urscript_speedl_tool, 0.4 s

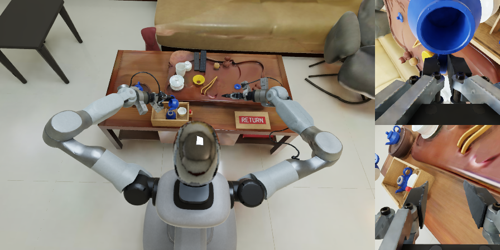R 229 1010 729, -79 50 35, 61 66 44, 40. L -81 1002 706, 72 56 40, -59 80 -6, 9. Camera 1176, 1 88 47, 100 -1 0

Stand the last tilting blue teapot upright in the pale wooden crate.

speedl(in_tool([0.055, 0.108, -0.030, -0.30, -0.21, -0.34]), a=5) # right
rq_move(146) # right
speedl(in_tool([-0.023, 0.042, -0.026, -0.43, 0.02, 0.23]), a=5) # left
rq_move(255) # left
